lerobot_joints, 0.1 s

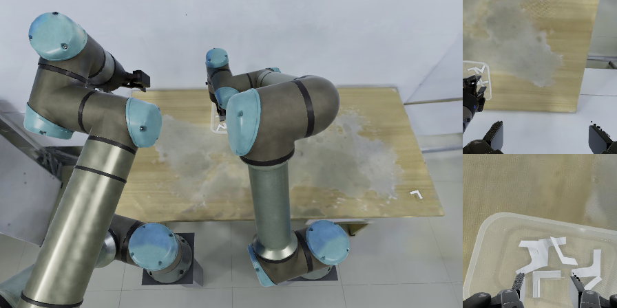R joints 105 -60 99 -131 -91 -86, 565 57 31, 1 -1 -100, -98 -21 -1, 48. L joints 73 -126 113 -103 -83 -15, 371 293 415, 45 0 -89, -2 100 -1, 87. Camera -153 26 994, 48 -1 -88, -2 -100 0
{"right_j1.pos": 105.2, "right_j2.pos": -59.8, "right_j3.pos": 99.1, "right_j4.pos": -130.8, "right_j5.pos": -90.6, "right_j6.pos": -86.4, "right_grip.pos": 55, "left_j1.pos": 73.3, "left_j2.pos": -126.2, "left_j3.pos": 113.0, "left_j4.pos": -103.2, "left_j5.pos": -83.3, "left_j6.pos": -15.5, "left_grip.pos": 100}

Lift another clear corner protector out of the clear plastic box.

{"right_j1.pos": 105.1, "right_j2.pos": -59.5, "right_j3.pos": 99.3, "right_j4.pos": -131.3, "right_j5.pos": -90.7, "right_j6.pos": -86.4, "right_grip.pos": 55, "left_j1.pos": 73.3, "left_j2.pos": -126.2, "left_j3.pos": 113.0, "left_j4.pos": -103.2, "left_j5.pos": -83.3, "left_j6.pos": -15.5, "left_grip.pos": 100}
